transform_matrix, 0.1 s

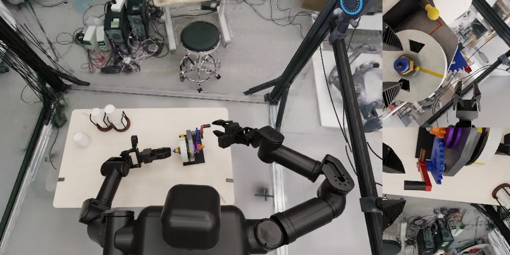R 484 -123 215, 46 58 -67, 76 14 64, 37. L 393 121 89, 17 -99 1, -64 -10 76, 43. Camera 48 -5 1288, 38 0 -93, 0 -100 -1
right matrix: -0.466 0.755 0.461 0.484 0.799 0.137 0.585 -0.123 0.379 0.641 -0.668 0.215; gripper: 0.037
left matrix: 0.749 -0.640 0.171 0.393 0.138 -0.101 -0.985 0.121 0.648 0.761 0.012 0.089; gripper: 0.043

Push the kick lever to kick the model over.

done
